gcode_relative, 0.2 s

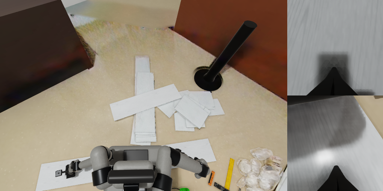R 133 -322 20, 19 74 -64, 97 -25 1, 0. L 1 601 20, -15 63 -76, 97 24 0, 0. Camera 34 -36 1331, 49 -3 -87, -2 -100 2

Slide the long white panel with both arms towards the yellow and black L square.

T1 G91 G1 X0.8 Y-9.4 Z0.0 A-0.6 B0.1 C-0.9 S0.0
T2 G91 G1 X0.6 Y-8.3 Z0.0 A-0.5 B-0.5 C1.1 S0.0
